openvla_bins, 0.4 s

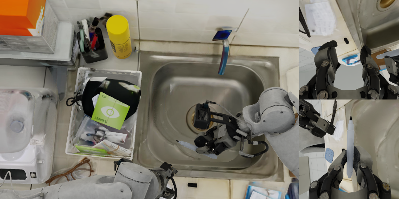R 140 139 1016, -71 46 53, 15 -64 76, 13. L 58 224 1011, 41 11 91, 32 -95 -3, 43. Camera 1118, 0 -24 -97

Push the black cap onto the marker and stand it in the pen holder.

127 129 128 128 128 128 0 150 135 134 103 117 105 91
